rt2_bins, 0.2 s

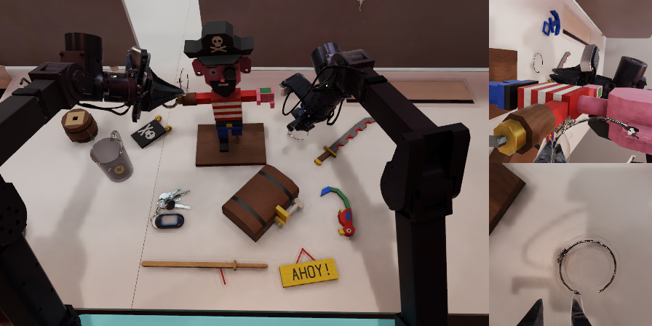R 499 -143 62, 19 27 -94, 66 -75 -8, 17. L 466 139 208, 31 -87 -38, 9 -37 92, 2. Camera -21 -14 690, 54 2 -84, 2 -100 -1

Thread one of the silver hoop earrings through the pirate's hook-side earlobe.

0 128 128 128 128 128 128 206 128 122 128 128 128 128 255
